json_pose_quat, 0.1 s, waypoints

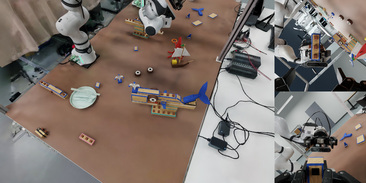R 468 -30 308, -8 99 -9, 74 -1 -68, 32. L 471 106 295, 0 -100 0, 71 0 -71, 86. Camera 838 -1160 901, -28 50 -82, 88 48 -1
{"right": {"position": [0.468, -0.030, 0.308], "rotation": [0.627, -0.666, -0.321, -0.245], "gripper": 0.032}, "left": {"position": [0.471, 0.106, 0.295], "rotation": [0.270, 0.270, 0.653, -0.654], "gripper": 0.086}}

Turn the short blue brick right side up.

{"right": {"position": [0.486, 0.003, 0.313], "rotation": [0.643, -0.656, -0.291, -0.266], "gripper": 0.000}, "left": {"rotation": [0.270, 0.272, 0.652, -0.654]}}
